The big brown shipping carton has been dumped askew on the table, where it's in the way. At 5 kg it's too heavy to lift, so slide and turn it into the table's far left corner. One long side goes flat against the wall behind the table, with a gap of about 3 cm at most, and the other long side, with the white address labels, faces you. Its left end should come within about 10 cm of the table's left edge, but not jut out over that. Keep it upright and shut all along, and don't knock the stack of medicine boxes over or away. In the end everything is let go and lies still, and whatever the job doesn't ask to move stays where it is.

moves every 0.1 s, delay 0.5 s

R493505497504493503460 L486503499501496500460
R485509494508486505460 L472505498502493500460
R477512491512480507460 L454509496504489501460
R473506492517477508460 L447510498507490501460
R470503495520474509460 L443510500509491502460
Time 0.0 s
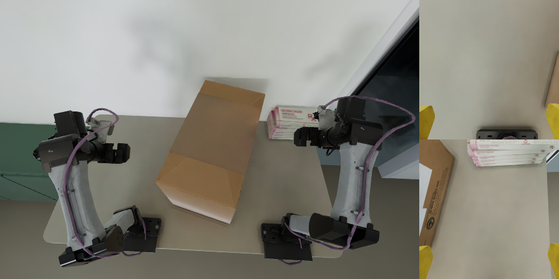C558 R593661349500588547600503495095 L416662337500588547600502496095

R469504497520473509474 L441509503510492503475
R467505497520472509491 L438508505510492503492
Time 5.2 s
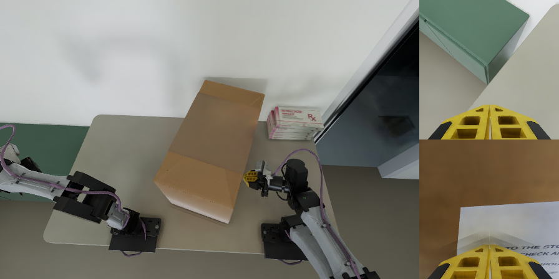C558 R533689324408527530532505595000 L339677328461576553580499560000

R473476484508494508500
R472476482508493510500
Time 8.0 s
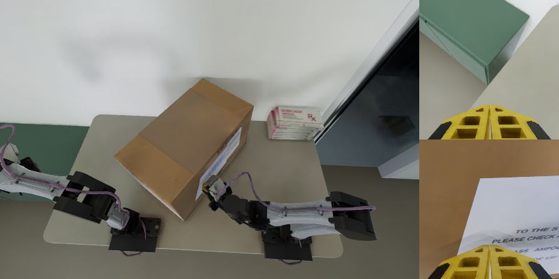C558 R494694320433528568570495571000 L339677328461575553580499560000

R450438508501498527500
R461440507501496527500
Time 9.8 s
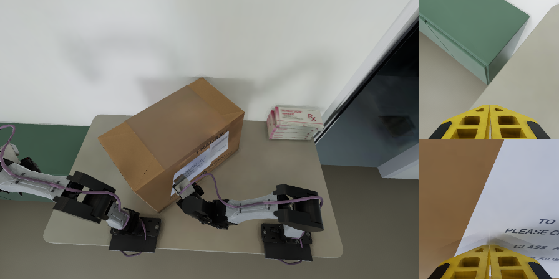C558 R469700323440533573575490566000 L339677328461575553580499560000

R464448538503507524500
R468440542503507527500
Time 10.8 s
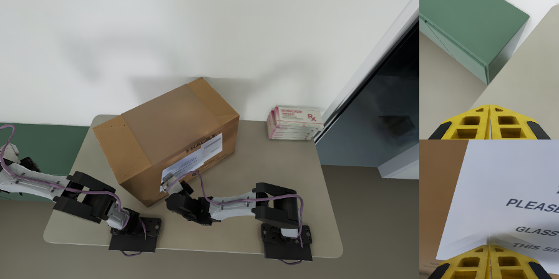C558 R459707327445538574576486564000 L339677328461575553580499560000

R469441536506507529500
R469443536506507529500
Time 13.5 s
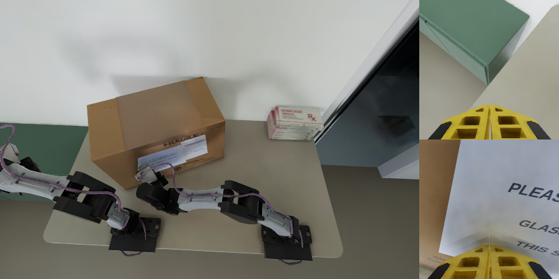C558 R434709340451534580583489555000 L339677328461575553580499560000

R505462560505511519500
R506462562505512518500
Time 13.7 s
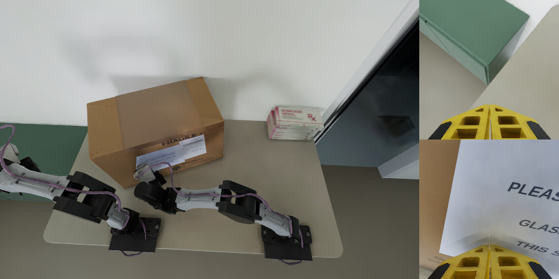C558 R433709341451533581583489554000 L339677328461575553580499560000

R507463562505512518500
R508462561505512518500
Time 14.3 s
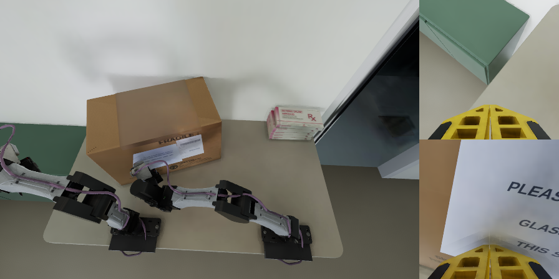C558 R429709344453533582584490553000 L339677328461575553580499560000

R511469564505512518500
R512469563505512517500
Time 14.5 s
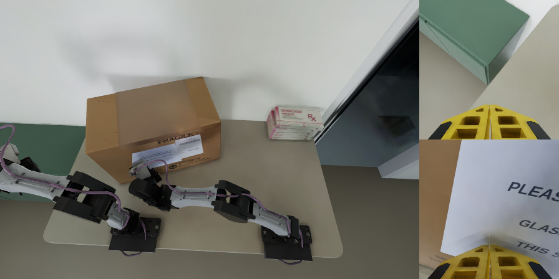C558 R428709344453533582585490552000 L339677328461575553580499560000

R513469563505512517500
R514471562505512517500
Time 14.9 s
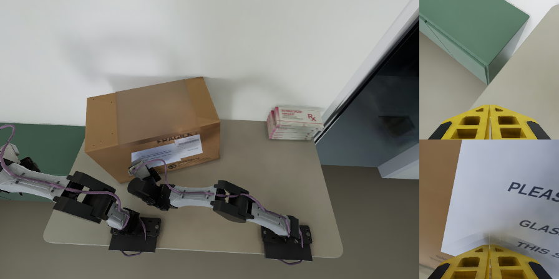C558 R427709345453532582585490552000 L339677328461575553580499560000

R500500500500500500500
hold
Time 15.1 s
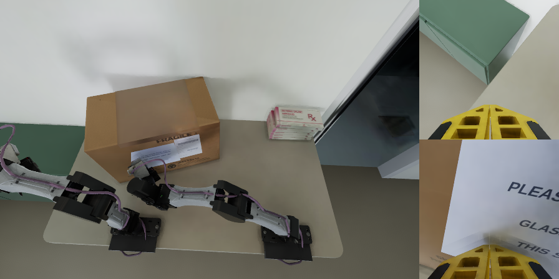C558 R426709346454532583585490552000 L339677328461575553580499560000

R502499504
R503499505
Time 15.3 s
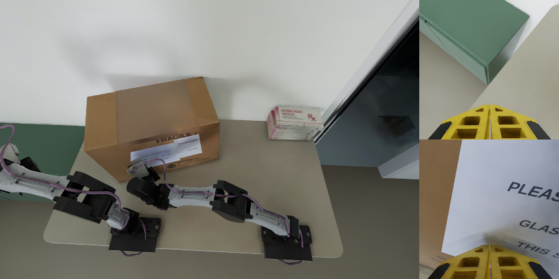C558 R426709346454532583585490552000 L339677328461575553580499560000

R503499505
R503499506
R503499506
R503499506
R503499506
R503499506
R503499506
R503499505
R503499505
R502499505
R503499505
R503499505
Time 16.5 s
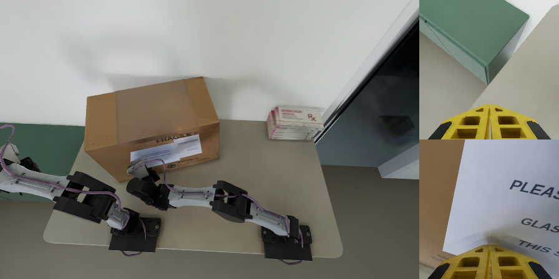C558 R426709346453532583585490552000 L339677328461575553580499560000

R512483496500500503500
R521468487501500505500
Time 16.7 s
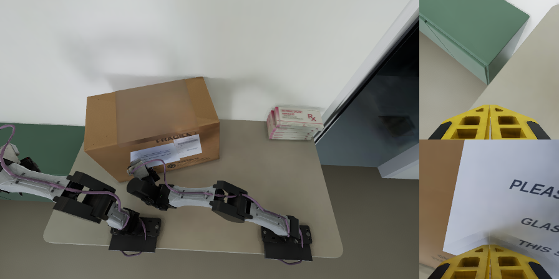C558 R426709346453531583585491552000 L339677328461575553580499560000

R539454483501496507500
R545435480502493513500
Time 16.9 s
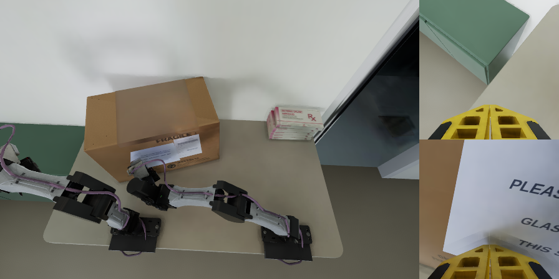C558 R426709346453531583585491552000 L339677328461575553580499560000

R553435487502486515500
R554443495502481515500
R556462504502478511500
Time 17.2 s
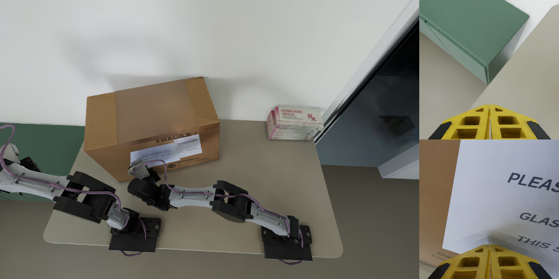C558 R428710345453533582585490552000 L339677328461575553580499560000

R554475506501477507500
R551480504500476505500 L512505501504503502500
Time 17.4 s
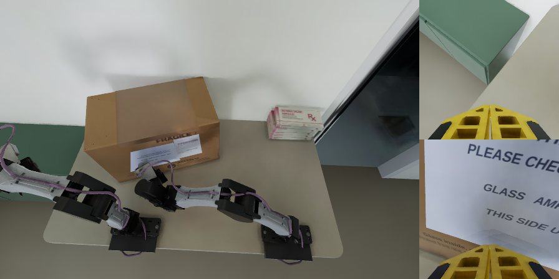C558 R437709343453535581584488553000 L339677328461575553580499560000

R549479501500475503500 L524510501507506503500
R549478500499475502500 L539516502512510505500
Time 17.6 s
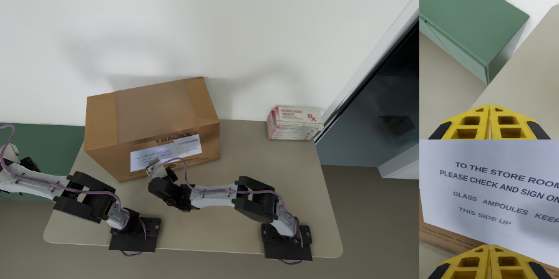C558 R448701342448533579582493557000 L339677328461575553580499560000

R549480501499476500500 L545511504516513509500
R550487501498475499500 L545508507519515512500
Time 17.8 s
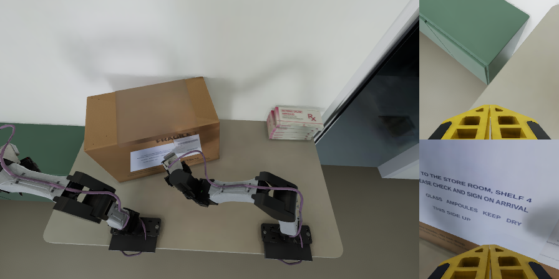C558 R458698345443532576579496561000 L339677328461575553580499560000

R552495500498473497500 L544507509520516513500
R552502499498470499500 L544509511520517513500
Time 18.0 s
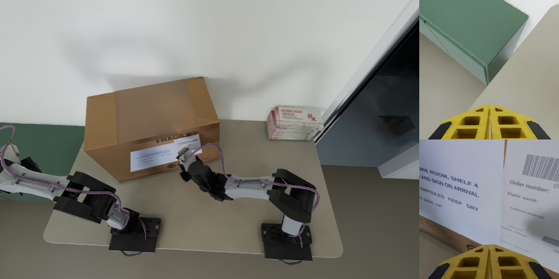C558 R473698349436534569573498569000 L340679328462575554580498559000

R550503497500466502500 L545510511520518512500
R542501494502463507500 L547510510520518512500
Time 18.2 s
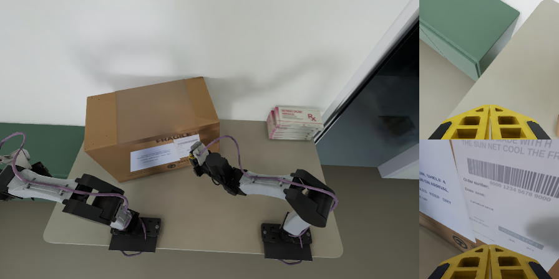C558 R481696352432534565569499572000 L345682327464574557582495558000

R534499491504461511500 L548509509520518512500
R526500494505460513500 L549510508520518512500
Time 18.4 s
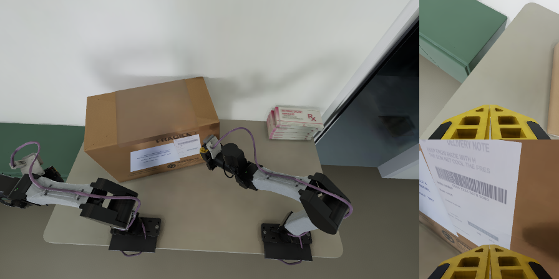C558 R495692358427534559563501577000 L356686327466566567586493551000

R522494501506461515500 L548509508520518512500
R507486517508465515500 L542508507518516510500
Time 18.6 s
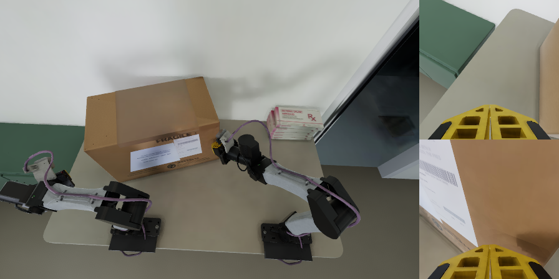C558 R504692362424535555559501581000 L361689328467560573588492547000

R495485530507470514500 L537506506516514509500
R472489522505476511500 L524501505511510507500
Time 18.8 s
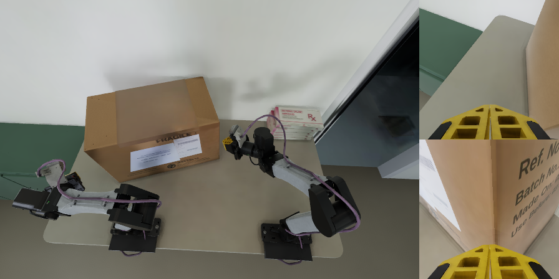C558 R518693366417532545548503588000 L370692329471550582592492538000

R456494508501481509500 L514499504507507505500
R451494491500485507500 L507497503505505503500
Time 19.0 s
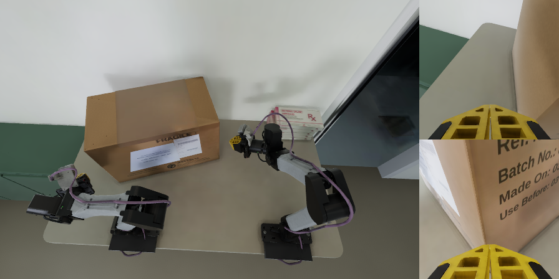C558 R524695369410528532535506593000 L378695329475541588595493530000

R452491488500487506500 L505500502503503501500
R459489487502489505500 L504501501502502501500
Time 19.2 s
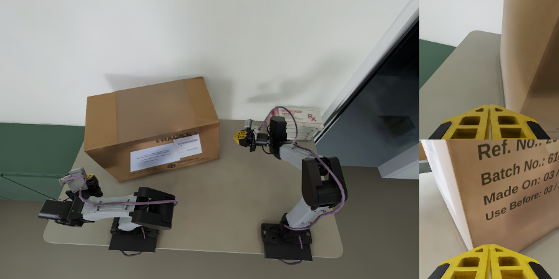C558 R528694376405521522523504597000 L384697330479533592597495524000

R464491485502490504500 L504501501
R466493483501490502500 L504501501
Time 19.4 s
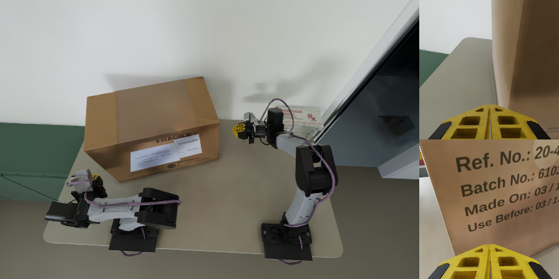C558 R527693381403516515515502599000 L387698331482529594598497520000

R464495480502489502500 L504501501
R459495477503487502500 L504501501
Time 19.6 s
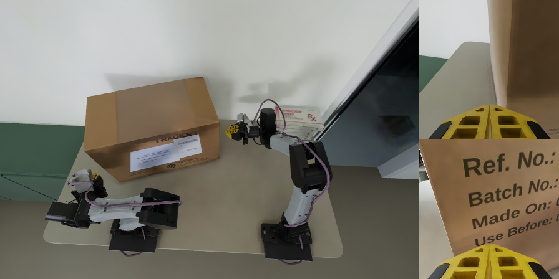C558 R518694380401513506507502600000 L388696331483527595598499518000

R455494474503486502500 L504501501
R452494473503486502500 L504502501
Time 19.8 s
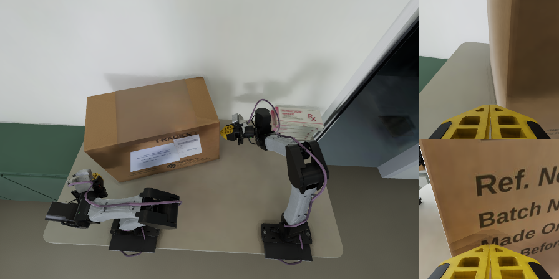C558 R513693378401511503503501600000 L388696331483526595598499518000

R448493472504486502500 L503502501
R449493473504486502500
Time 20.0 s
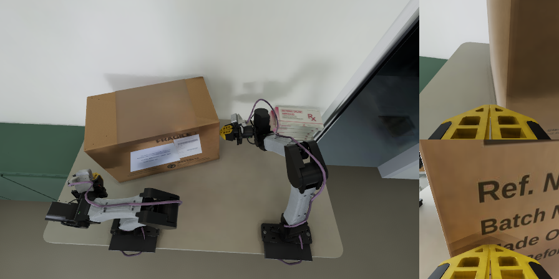C558 R512692378401510502502501600000 L388696331483526595598500518000

R449493473504487502500
R449493473504487501500
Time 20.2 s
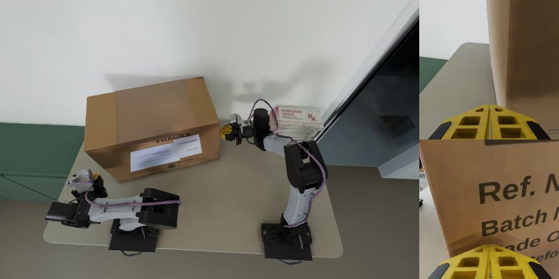C558 R511692378401510502502501600000 L388696331483526595598500517000

R449493473504487501500
R449493473504487501500
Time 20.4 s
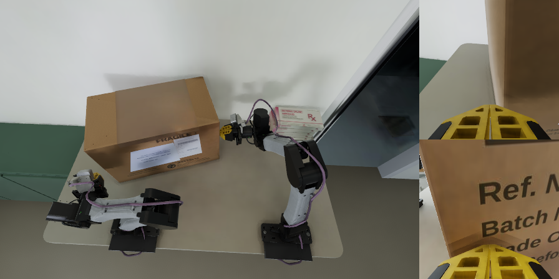C558 R511692378401510502502501600000 L388696331484525595599500517000

R450493473504487501500
R450493473504487501500
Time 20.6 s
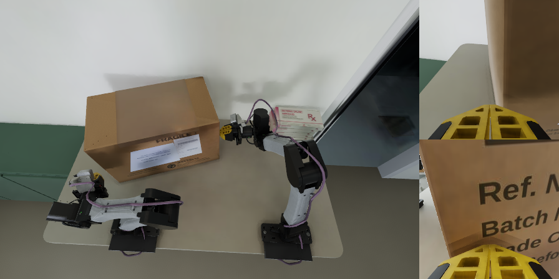C558 R511692378400510501502501600000 L389696331484525595599500517000

R449493473504487501500
R451493474504487501500 L514497503499503499500
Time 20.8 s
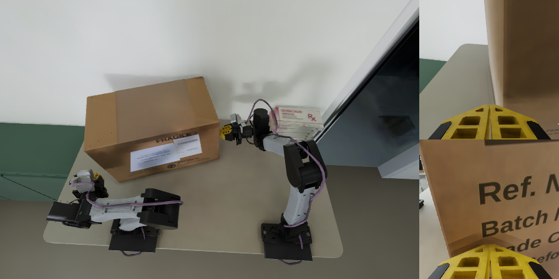C558 R511692378400509501501501600000 L389696331484525595599500517000

R453493475504488501500 L529496506497506499500
R452493474504488501500 L527499506497505498500
R453493475504488500500 L530500507495505497500
R455495476504488500500 L531503508493503494500
R455495476503488500500 L532506508492503493500
R457494477503489500500 L525507512492500493500
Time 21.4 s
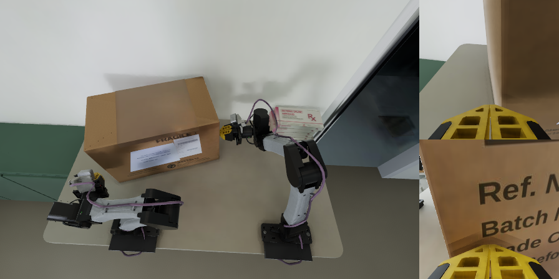C558 R511692378400509501501501600000 L390696332485525596599500515000

R458494478503489500500 L515509516491498492500
R460494479503490499500 L501509519492495493500
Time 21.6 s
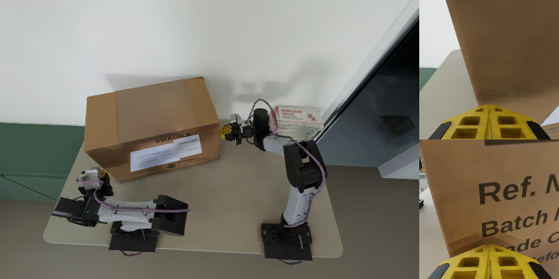C558 R511692378400509501501501600000 L396694334490524597599505509000

R461494479503490499500 L484506519495489497500
R457493479503491499500 L462496517501484503500
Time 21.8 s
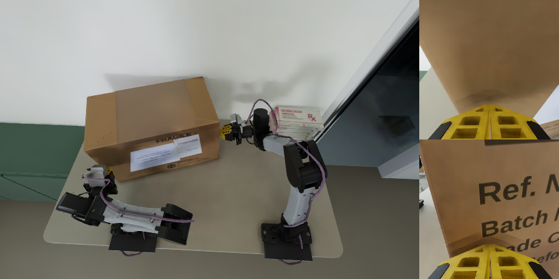C558 R511692378400509501501501600000 L403693336496525597600506503000

R453492478503492500500 L453486516505485509500
R449491477503493500500 L449485517505486511500
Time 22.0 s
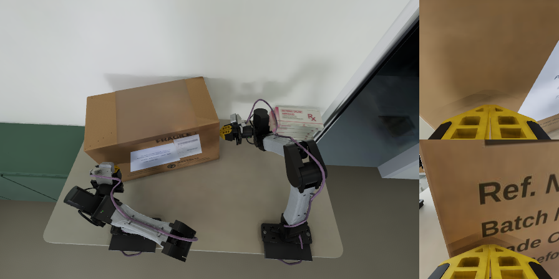C558 R511692378400509501501501600000 L408693337500527596600506498000

R446490477503495500500 L447484517505487513500
R445490478503496500500 L446483517504488514500
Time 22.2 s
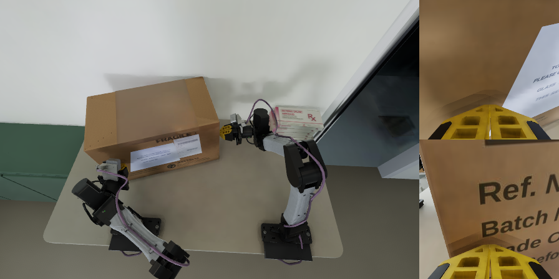C558 R511692378400510501501501600000 L414695341509531595600500491000

R444491479503497501500 L446485517503489514500
R443492480503498501500 L445486518503490514500
